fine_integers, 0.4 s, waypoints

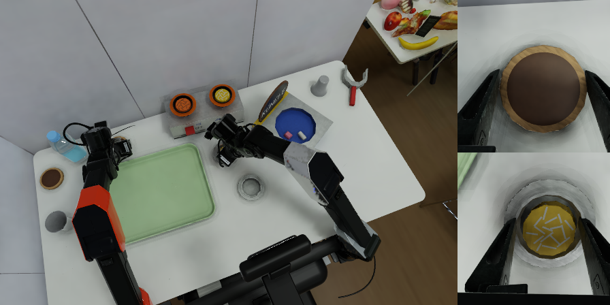R 416 -52 30, 35 24 -91, 55 -84 -1, 54. L 573 291 14, 65 -4 -76, -6 -100 0, 75. Camera 91 58 903, 34 -13 -93, -35 -94 0
41591,-5195,2970,-28247,-8351,-6159,5416,57279,29132,1357,29296,-943,10783,7467

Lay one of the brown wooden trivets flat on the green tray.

40296,-7192,7070,-28332,-7974,-6665,5412,55761,27405,4489,29232,-1490,10509,3396
